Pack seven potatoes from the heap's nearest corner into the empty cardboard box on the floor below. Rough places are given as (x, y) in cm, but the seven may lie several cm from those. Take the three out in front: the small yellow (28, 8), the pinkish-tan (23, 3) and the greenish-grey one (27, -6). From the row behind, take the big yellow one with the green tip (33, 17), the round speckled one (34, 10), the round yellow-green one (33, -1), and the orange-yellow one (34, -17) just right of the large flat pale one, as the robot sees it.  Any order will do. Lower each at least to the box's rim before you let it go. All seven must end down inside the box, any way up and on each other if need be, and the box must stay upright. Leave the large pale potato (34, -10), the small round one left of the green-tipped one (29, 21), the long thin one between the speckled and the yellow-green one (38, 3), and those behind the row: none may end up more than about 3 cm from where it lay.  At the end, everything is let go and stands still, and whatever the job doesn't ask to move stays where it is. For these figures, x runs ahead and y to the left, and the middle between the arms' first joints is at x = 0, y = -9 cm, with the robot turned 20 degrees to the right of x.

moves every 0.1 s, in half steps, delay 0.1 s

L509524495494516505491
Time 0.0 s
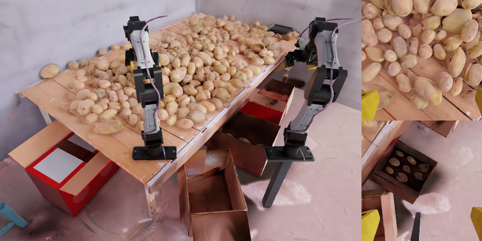C542 R635652508501590544600499500094 L455649508498588548600500504094

L516548492489530509491
L522568489485544513494
L528566490486552514500
L528558493492554515500
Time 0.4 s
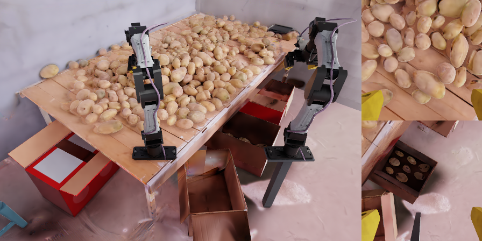C542 R635652508501590544600499500094 L458660505502593537599503488086

L529558494492556515500
L529558494492556515500
L527560495492558515500
L526562494492556515500
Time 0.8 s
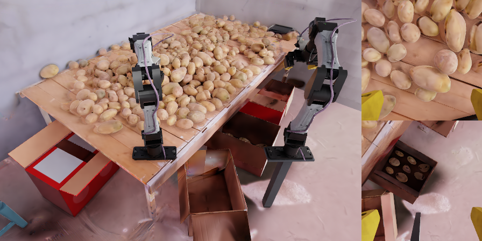C542 R635652508501590544600499500094 L463671503505596528592506462086

L523564494490556516500
L523566494490556516500
L522568495487556516500
L522572495486556517500
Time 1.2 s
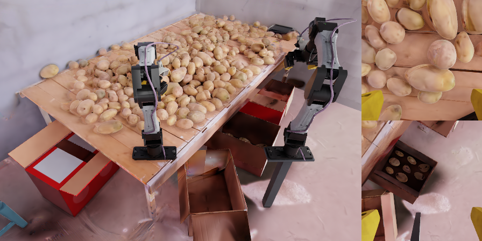C542 R635652508501590544600499500094 L467684500505598518575508435086

L522570495486554514500
L515548496490540510500
L512540498492534509500
L512538498494532508500
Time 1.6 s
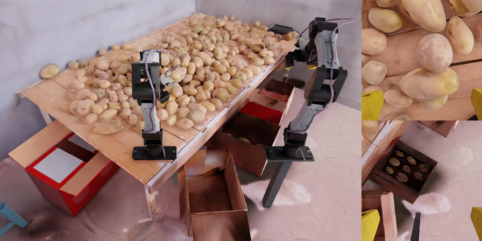C542 R635652508501590544600499500094 L470691500503599512562508422086

L513542494492530509500
L511538491491526508500
L508530494492522506500
L506524495494518505500
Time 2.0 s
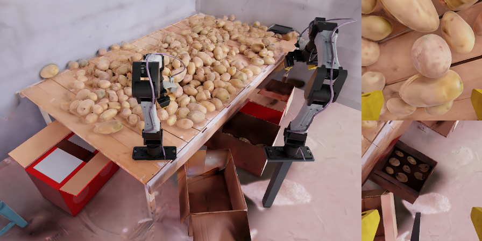C542 R635652508501590544600499500094 L472697499501600508551507414086

L506524495493518504500
L508522494493516504500
L506522492491516505500
L508522491491514505500
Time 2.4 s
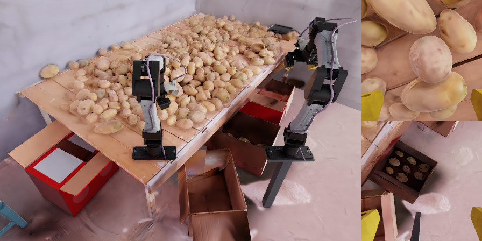C542 R635652508501590544600499500094 L472699499499600507544506410086

L505518491493510504500
L502512490494508502500
L501508492496504501500
L501506492496504501500
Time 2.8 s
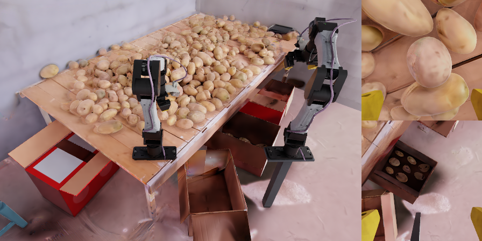C542 R635652508501590544600499500094 L473701499498600506541506409086

L502506490494504499500
L502506490494504499500
L502504490
L502504490
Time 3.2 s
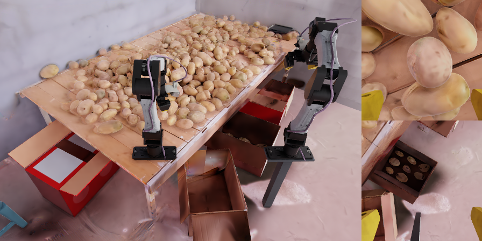C542 R635652508501590544600499500094 L473701499498600505540506408086

L502502493
L502502496
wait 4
L500530497501500502500
L502552499
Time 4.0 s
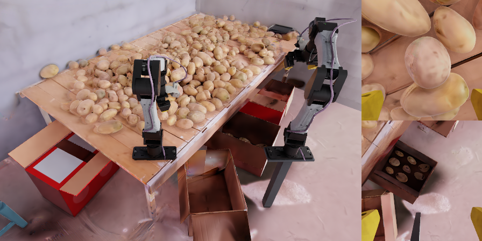C542 R635652508501590544600499500094 L473702498498600504539505408086

L501564502504500505500
L500554516509498505500
L499532527514498504500
L496524529515496503500
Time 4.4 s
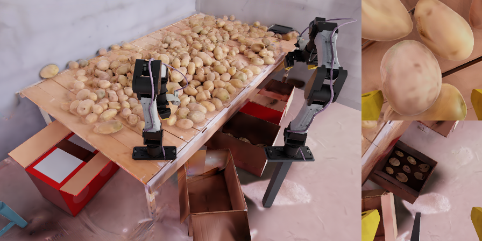C542 R635652508501590544600499500094 L474713495497600500537502407086

L495522528513496503500
L494524521510496502500
L493522519508496504500
L493518519508496504500
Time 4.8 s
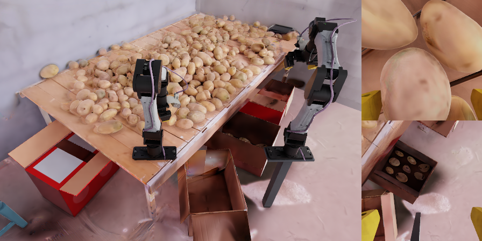C542 R635652508501590544600499500094 L474716496497600503537504407086

L494518518507496502500
L493518516507496502500
L493518514507496502500
L493512514507496502500
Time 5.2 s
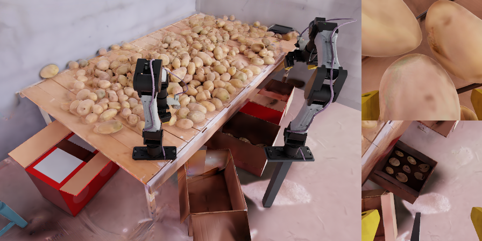C542 R635652508501590544600499500094 L474720497497600504537505407086

L495506512505496503500
L495502512504496502500
L493500511
L493498511504496502500
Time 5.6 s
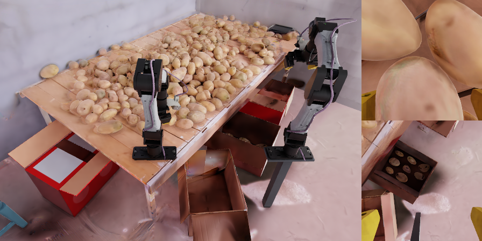C542 R635652508501590544600499500094 L474720497497600504537505407086

L495498512504496502500
L496498511
L496498508
L496496508
L498496507
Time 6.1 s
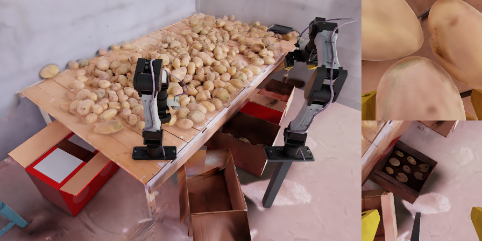C542 R635652508501590544600499500094 L473720497496600504538505408086

L497496505
L498496504
L499496506
L499496506
L499496506
hold
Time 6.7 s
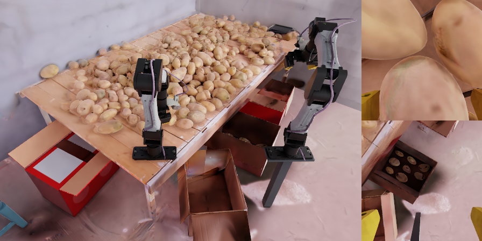C542 R635652508501590544600499500094 L473720498496600505539506408086

hold
hold
hold
L500500500500500500460
L500500500500500500460
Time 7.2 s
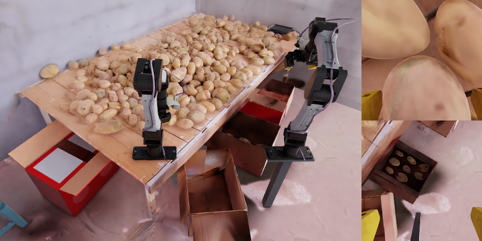C542 R635652508501590544600499500094 L473720499495600506539507408067

L500502497500500500460
L501502494500502500460
L502502496500502500460
L502502496500500500460
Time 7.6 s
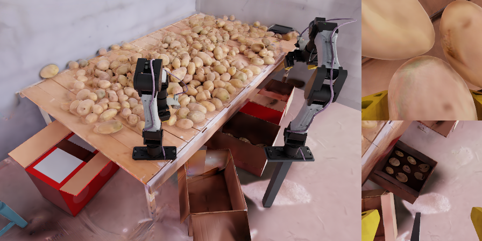C542 R635652508501590544600499500094 L473720499495600506539507408066

L505474491
L510446484
L534422459
L558408442502496499490
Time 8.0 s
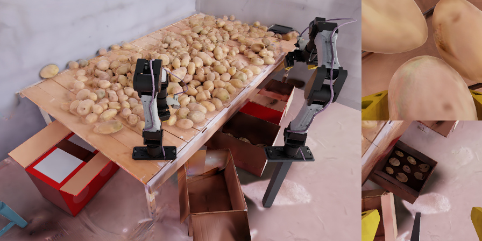C542 R635652508501590544600499500094 L474715497495600506539507408066

L569422427499494498490
L561444421494488499490
L554458424493482501490
L553464430494482499490
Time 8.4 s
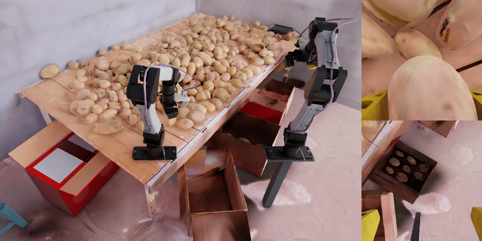C542 R635652508501590544600499500094 L486706486496600506538507408066

L556466433497480500490
L556468436500480500490
L559474436500478500490
L557480437502478499490
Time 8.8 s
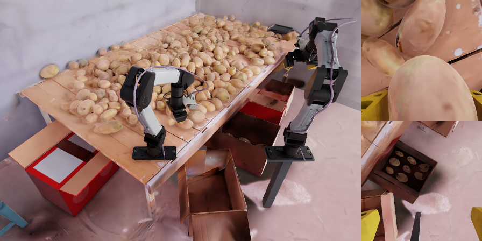C542 R635652508501590544600499500094 L496702475496600504541505409066

L557482437502478499490
L557490437503476497490
L558496439503476497490
L557502440502476496490
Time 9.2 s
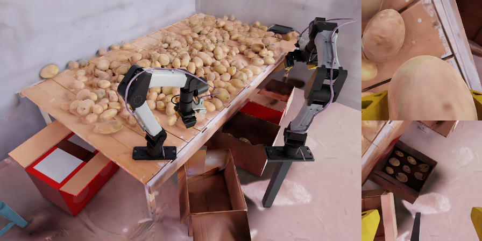C542 R635652508501590544600499500094 L505702464496600504545505411066

L558512442500476497490
L561520442502476496490
L564526442501478494490
L562536443501478492490
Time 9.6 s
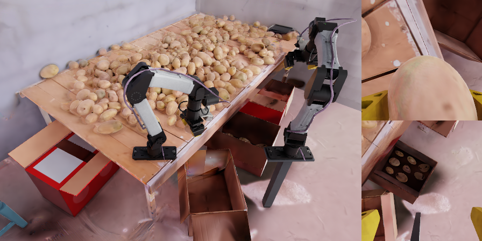C542 R635652508501590544600499500094 L513705454494600503550506414066

L559544446501478492490
L555552447499480493490
L549562449499482496490
L546568452501482494490
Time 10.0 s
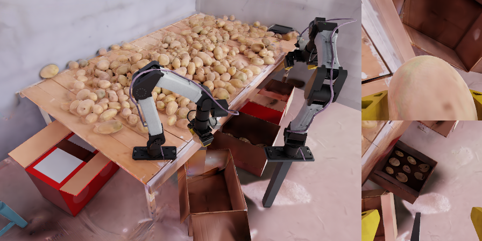C542 R635652508501590544600499500094 L521713445495600502556505417066

L544572453501482494490
L542576457499484493490
L542578460499484493490
L539580462499486493490
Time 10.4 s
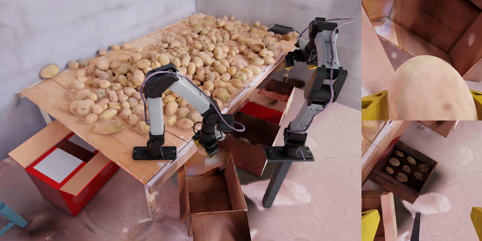C542 R635652508501590544600499500094 L527726437494600502561505421066

L536582465499486493490
L533584468498488491490
L530586470498488491490
L527586473498488491490
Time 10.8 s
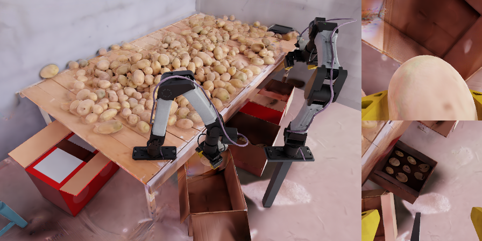C542 R635652508501590544600499500094 L530738433495600502565505424066

L528588474498488491490
L525588477499490493490
L523590478499490493490
L522588479499490493490
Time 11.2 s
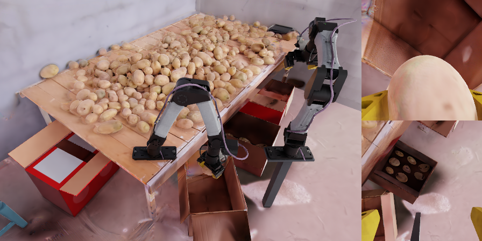C542 R635652508501590544600499500094 L532753431494600501569505428066

L526586481500490490490
L529586481498490488490
L532586482498492488490
L528588484498492488490
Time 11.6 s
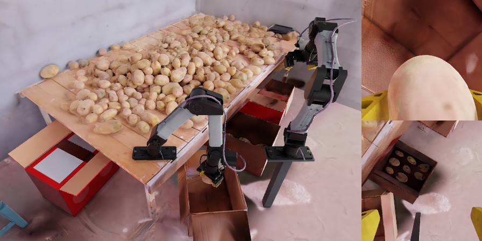C542 R635652508501590544600499500094 L533767429495600501573504431066

L524586485498494491490
L518578488498496491490
L514566489499498493490
L511554491
